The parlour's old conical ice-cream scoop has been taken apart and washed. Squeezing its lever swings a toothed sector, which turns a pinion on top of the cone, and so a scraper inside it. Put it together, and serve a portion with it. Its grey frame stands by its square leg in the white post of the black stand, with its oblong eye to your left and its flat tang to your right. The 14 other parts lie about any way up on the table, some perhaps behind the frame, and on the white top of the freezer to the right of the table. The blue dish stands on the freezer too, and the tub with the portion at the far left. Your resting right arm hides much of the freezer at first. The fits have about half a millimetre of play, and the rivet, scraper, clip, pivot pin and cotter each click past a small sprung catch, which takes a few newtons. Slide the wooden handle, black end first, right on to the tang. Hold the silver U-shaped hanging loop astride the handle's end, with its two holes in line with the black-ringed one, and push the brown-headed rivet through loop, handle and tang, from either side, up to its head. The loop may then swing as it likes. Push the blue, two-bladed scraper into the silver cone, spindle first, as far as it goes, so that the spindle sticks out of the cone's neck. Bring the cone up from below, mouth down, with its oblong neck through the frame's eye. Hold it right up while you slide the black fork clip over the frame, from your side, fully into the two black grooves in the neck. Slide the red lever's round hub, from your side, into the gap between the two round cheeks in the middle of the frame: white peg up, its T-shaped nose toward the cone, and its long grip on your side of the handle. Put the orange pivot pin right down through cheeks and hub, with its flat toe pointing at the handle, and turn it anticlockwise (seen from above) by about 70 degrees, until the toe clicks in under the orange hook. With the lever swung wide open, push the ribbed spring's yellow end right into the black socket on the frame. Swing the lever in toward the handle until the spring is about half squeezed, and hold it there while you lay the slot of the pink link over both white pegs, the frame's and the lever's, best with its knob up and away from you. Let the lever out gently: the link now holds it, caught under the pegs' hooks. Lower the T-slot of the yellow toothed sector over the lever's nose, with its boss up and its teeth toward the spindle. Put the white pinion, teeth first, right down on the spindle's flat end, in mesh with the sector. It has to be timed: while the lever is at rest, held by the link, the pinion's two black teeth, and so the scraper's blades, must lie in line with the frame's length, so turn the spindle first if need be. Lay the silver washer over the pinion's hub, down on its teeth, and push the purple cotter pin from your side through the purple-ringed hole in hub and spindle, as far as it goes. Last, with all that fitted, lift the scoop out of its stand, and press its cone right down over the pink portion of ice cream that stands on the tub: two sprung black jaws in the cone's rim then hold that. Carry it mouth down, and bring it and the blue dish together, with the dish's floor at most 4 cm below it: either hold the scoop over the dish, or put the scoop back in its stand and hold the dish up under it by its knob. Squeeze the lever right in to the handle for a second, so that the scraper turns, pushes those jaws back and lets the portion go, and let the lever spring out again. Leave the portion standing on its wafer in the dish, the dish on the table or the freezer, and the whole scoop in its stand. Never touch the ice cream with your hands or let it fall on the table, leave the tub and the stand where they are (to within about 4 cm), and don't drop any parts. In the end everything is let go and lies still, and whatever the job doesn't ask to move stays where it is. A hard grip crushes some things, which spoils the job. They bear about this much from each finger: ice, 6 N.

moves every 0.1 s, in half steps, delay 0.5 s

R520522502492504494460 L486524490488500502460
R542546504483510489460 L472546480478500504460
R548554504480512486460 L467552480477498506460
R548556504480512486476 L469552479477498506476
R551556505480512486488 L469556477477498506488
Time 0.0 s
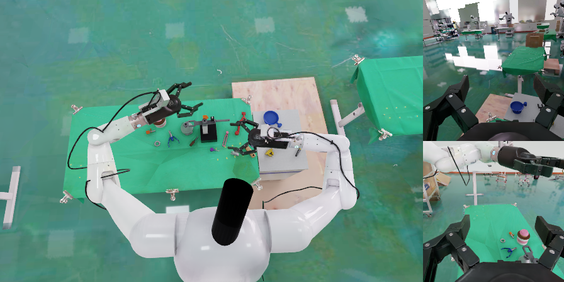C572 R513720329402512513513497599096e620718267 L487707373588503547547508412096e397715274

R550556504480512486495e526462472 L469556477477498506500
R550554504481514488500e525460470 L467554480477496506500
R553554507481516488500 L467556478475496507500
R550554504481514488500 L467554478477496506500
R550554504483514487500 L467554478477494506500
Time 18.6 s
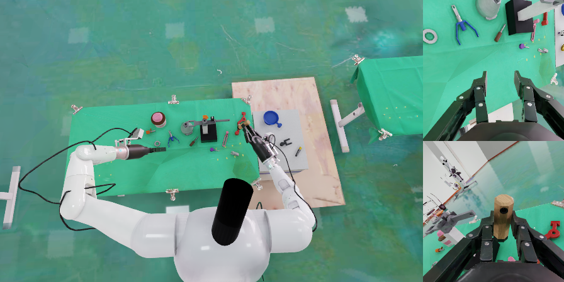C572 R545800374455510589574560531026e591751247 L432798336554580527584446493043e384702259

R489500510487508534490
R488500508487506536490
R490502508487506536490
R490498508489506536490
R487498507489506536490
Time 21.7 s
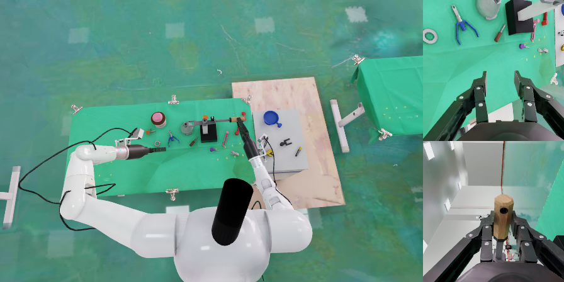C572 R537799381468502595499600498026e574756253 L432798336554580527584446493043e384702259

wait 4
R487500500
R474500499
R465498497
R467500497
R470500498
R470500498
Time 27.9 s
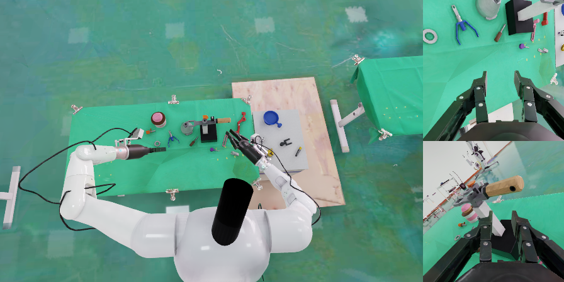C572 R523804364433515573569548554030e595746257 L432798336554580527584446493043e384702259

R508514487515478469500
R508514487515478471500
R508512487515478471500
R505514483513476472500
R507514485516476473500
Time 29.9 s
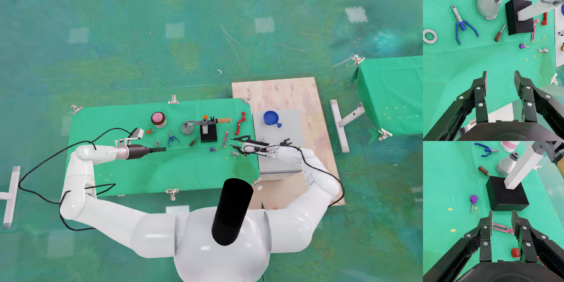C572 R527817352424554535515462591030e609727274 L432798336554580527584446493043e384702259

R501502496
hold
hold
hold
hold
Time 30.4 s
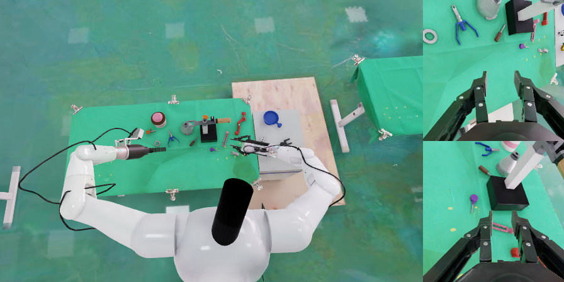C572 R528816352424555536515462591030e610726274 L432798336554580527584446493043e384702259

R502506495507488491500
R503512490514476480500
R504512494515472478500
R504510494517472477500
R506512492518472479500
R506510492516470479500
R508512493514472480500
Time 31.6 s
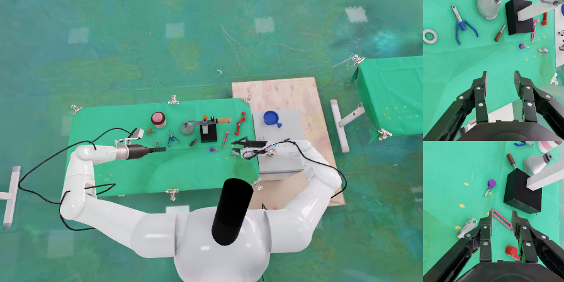C572 R530822347431569522473447581030e609720281 L432798336554580527584446493043e384702259

R502510493515468482500
R504510492515468482500
R503510497516468484500
R506510498516466484500
R505508496514466485500
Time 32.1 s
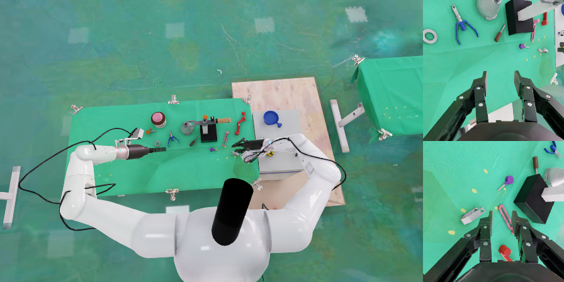C572 R532826344439578514443445561030e607717287 L432798336554580527584446493043e384702259

R502508495514466485500
R503508497514466486500
R505508496514466486500
R508508497512468485500
R505508496512466485500
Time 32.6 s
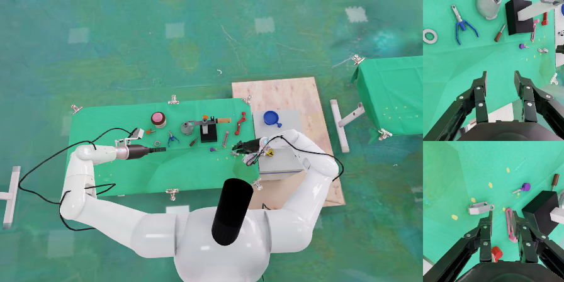C572 R535829342448585508421449534030e604714292 L432798336554580527584446493043e384702259

R502508499512464487500
R503508497512464487500
R506506498512464487500
R504506499511464488500
R504506501511466488500
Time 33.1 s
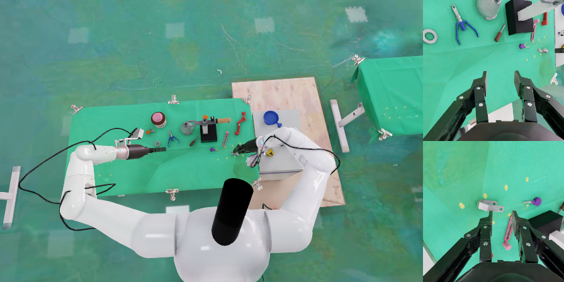C572 R537832341459591504409458503030e601712296 L432798336554580527584446493043e384702259

R504506501511464488500e482504510
R504506501511462490500e482504509
R500506500509464490500
R504506499509464488500
R503504501509464488500
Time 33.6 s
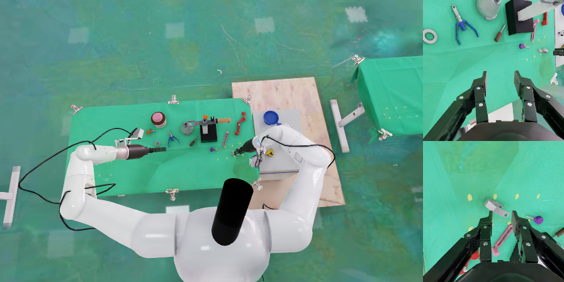C572 R539834339469595501410470469030e597710299 L432798336554580527584446493043e384702259

R503504501507464491500
R503504501507462491500
R503504503507464491500
R501504502507464489500
R501504502507464489500
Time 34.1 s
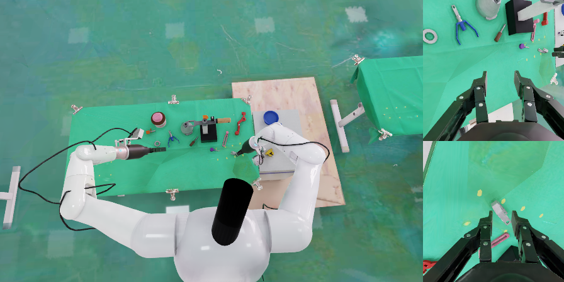C572 R541836339478598501423483439030e592710302 L432798336554580527584446493043e384702259

R499504503507462491500
R499504503506462492500
R499504503506462492500
R497500503504478494500
R499498503501494497500
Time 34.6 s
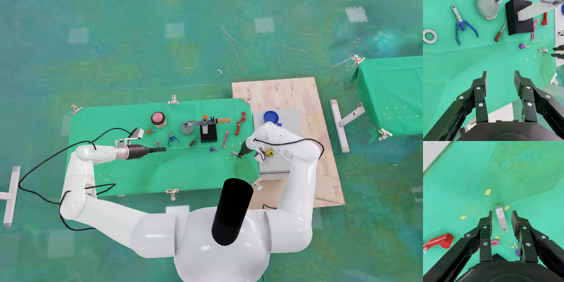C572 R542838339487599501446494416030e588709305 L432798336554580527584446493043e384702259

hold
hold
hold
hold
hold
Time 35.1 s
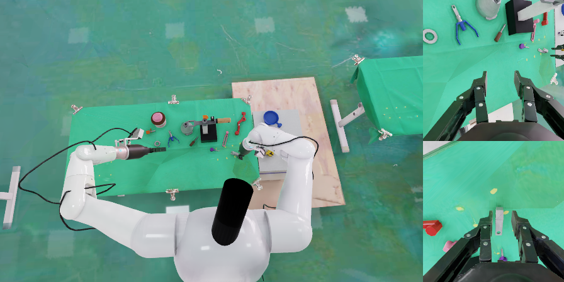C572 R542839339492600502467499405030e584709307 L432798336554580527584446493043e384702259

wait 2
R498512501
R497522503
R494524500501502502500
R494518500
R496514501
R497514503
R494516502
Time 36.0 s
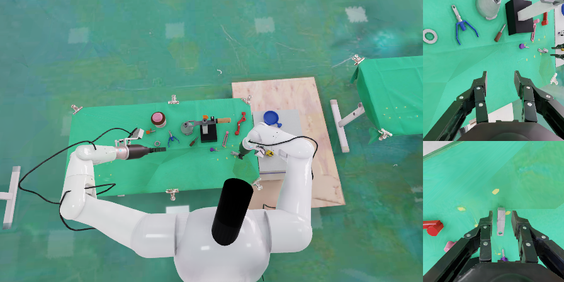C572 R543840340493600502467500405030e583710307 L432798336554580527584446493043e384702259

R496516499
R496512499
R496506499500500500471
R496502499500500500471
R497500499501500502482
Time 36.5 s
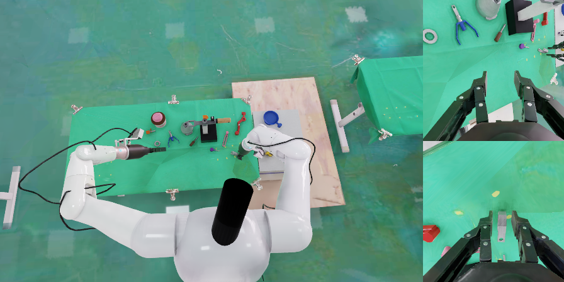C572 R542844340492600502467500406030e581712306 L432798336554580527584446493043e384702259

R500500500500500500489
R500502500500500500489
R498500501500500500489
hold
hold
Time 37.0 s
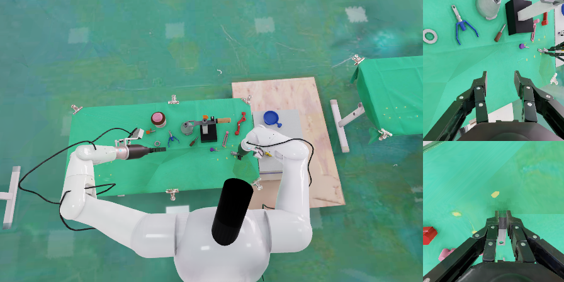C572 R541846340492600502467500406013e580714306 L432798336554580527584446493043e384702259

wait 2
R500496500498510505490 L519522510501504504488
R500490500495520510490 L536544519505510507488
R504490501495524510490 L547548519505514507492
R504490501495524510490 L543550519505514509500
R503488501495526510490 L544552523508514510500
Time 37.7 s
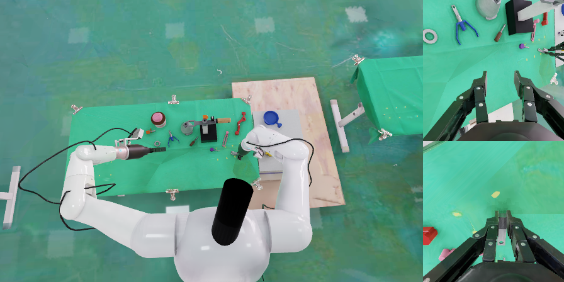C572 R541846340492600502467500406013e581714306 L432798336554580527584446493043e385703260

R503488503495526510490 L544548523508514510500
R503488503495524510490 L543552519508514510500
R503488501495524510490 L544552523510514511500
R503488503495522510490 L543550521508514512500
R503488503496524512490 L543550521511516513500
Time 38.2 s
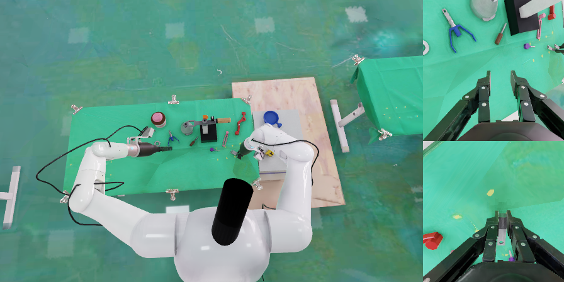C572 R541843340483599501449492414013e586713304 L442809342550582526586453482032e389709265

R503486503494526513490 L542552523514516514500
R504488501495522510490 L539546520512514511500
R503486501494526513490 L539548520515516514500
R503482501493530515490 L538552525519518517500
R506488504495522510490 L529536511510514511500
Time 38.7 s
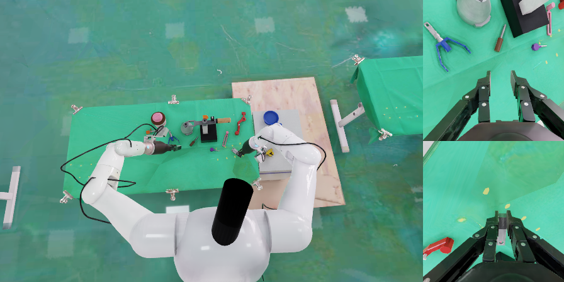C572 R541840340474596501434483427013e592713301 L452822347545585527588464467032e396716271

R506488504496522512490 L524528513511514513500
R501482504495530517490 L522536520517518519500
R508480506493534517490 L529536517522524520500
R506478506491534518490 L523532511519524519500
R505478507492534520490 L510518505510514511500
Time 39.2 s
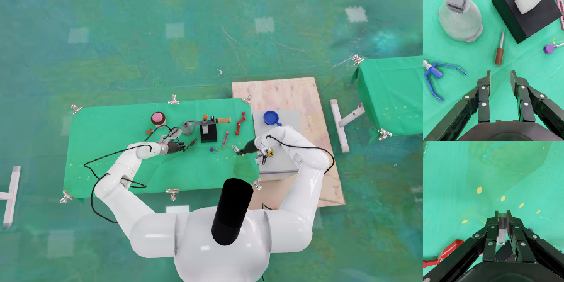C572 R541836341464593502422471444013e599714296 L462834352539586532585479452032e403723274

R506478506492534520490 L507504502
R508478506492534520490
R505476507492532520490
R506476506492532520490
R505476507492532520490
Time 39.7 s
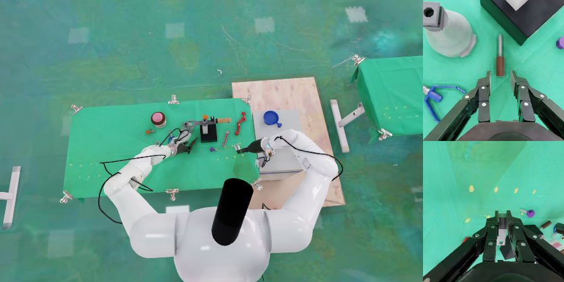C572 R540831342450586509416455469013e606715289 L466841356531587539578500437032e407727275

R505476507491532522490
R505476509491532522490
R507476508491532522490
R505476507491532522490
R505476509491532522490
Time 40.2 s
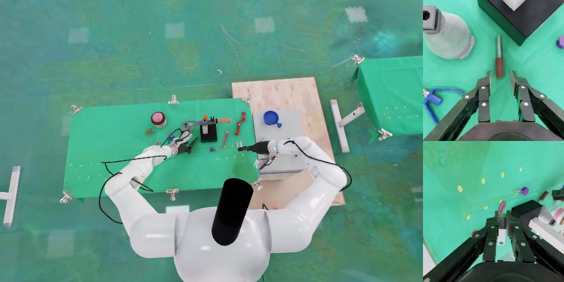C572 R541825343440577519421439497013e613717280 L466841356531587539578500437032e408728275

R503474509491530522490
R503474509492530524490
R503474509492530524490e507520453
R505480507493528522490
R503482508494522519490
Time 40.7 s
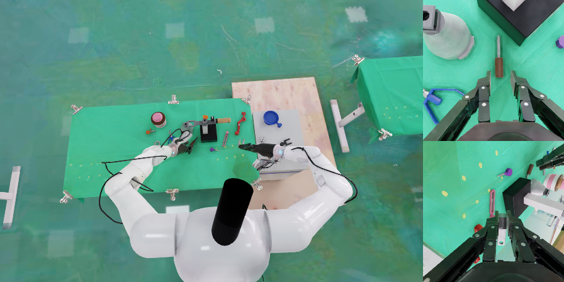C572 R541818346432566532438425522013e617720269 L466841356531587539578500437032e408728275

R502486506493518515490
R502490506496510508490
R501492504498508507490
R503488508498512511490
R500486506495514515490
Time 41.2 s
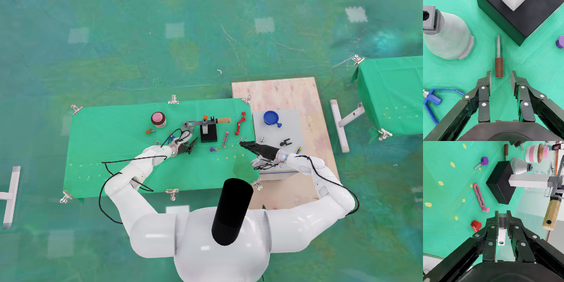C572 R541812348429554545462417540013e619723260 L466841356531587539578500437032e408728275

R500488506495514515490
R499494504498508507490
hold
hold
hold
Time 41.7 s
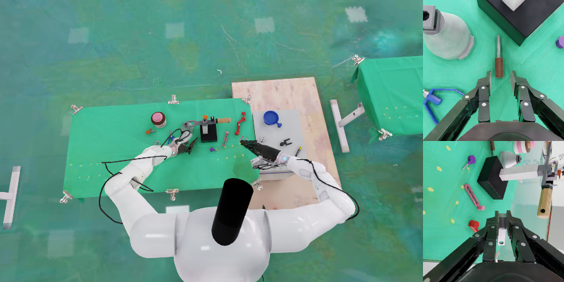C572 R541809349429549550475415547013e619724256 L466841356531587539578500437032e408728275

hold
R500488506496512512490
R500478513493522524490
R498478511491526529490
R498478511491526529490
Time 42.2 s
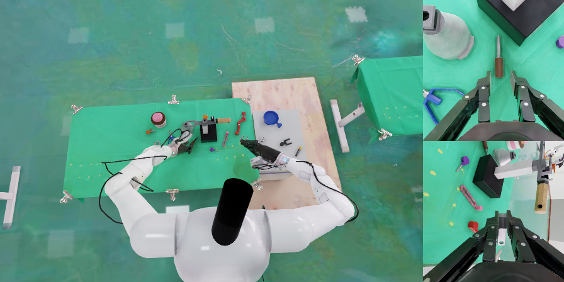C572 R542808350429547552479415548013e619726253 L466841356531587539578500437032e408728275

R496476512491526529490
R496476514489524529490
R496478514490524531490
R498476518492524531490
R495478515492524531490
R495478517492522531490
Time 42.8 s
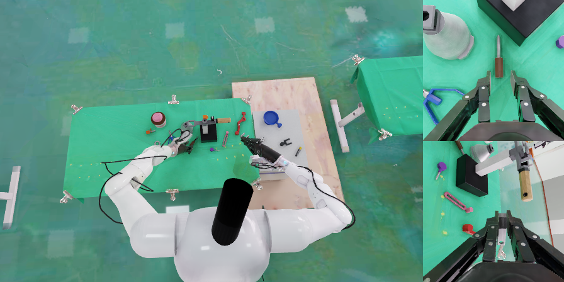C572 R542802354433535565510417555013e616730247 L466841356531587539578500437032e408728275

R495480517490522533490
R496478518490522533490
R494480519490520533490
R495482521490520533490
R495482521490520533490
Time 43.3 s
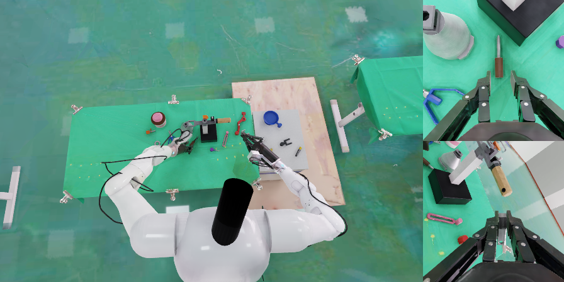C572 R541796358440523576543429556013e611736240 L466841356531587539578500437032e408728275

R494482519490520533490
R495482521491520535490
R495484521491518535490
R493486522491518535490
R493486524491518535490e452526490
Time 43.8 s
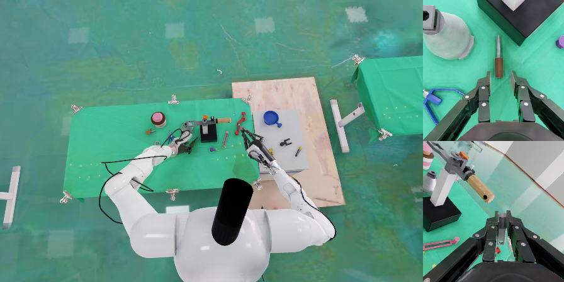C572 R541790364449514585571450550013e603743235 L466841356531587539578500437032e408728275

R493488522491516535490
R493490522491514535490
R493490522491514535490
R493488524491514535490
R493490522492514537490
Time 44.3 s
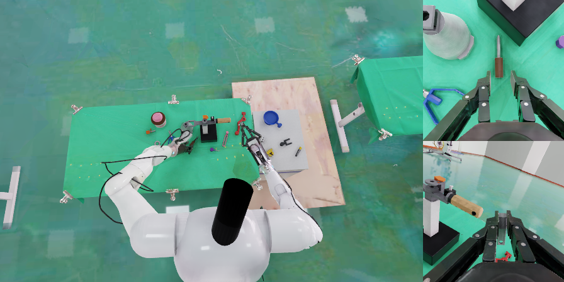C572 R540786369461507592589479539013e594749232 L466841356531587539578500437032e408728275

R493492522492514537490
R490496520489512536490
R492496520489512536490
R491496518490512538490
R491500516492510537490
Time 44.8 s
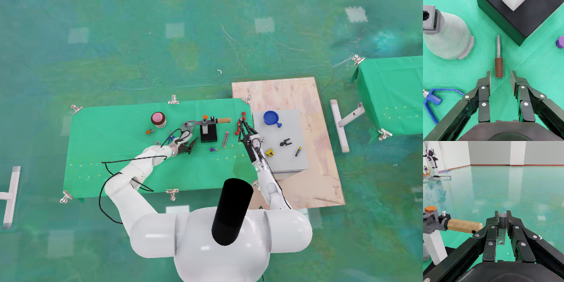C572 R539784375471504596595511528013e583753231 L466841356531587539578500437032e408728275

R493498511495506521490
R494500508495506521490
R494502508492508532490
R489506506490510538490
R491504505490508538490
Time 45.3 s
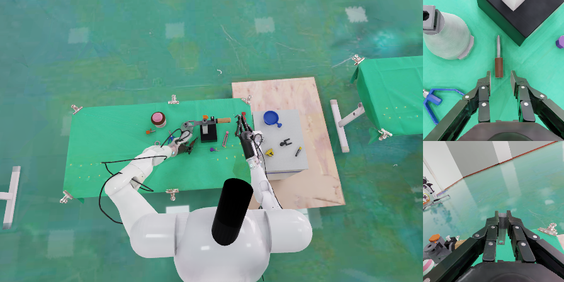C572 R538784379480505598589543516013e574756231 L466841356531587539578500437032e408728275

R492502503495504523490e494502502
hold
R496498499
R498496501
hold
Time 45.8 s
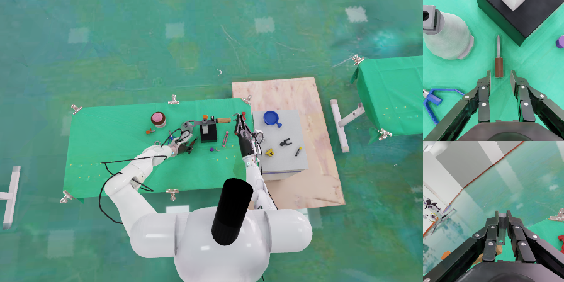C572 R536785381485508599575566506013e568757231 L466841356531587539578500437032e408728275

hold
hold
L502510506
L505518509
L505520509
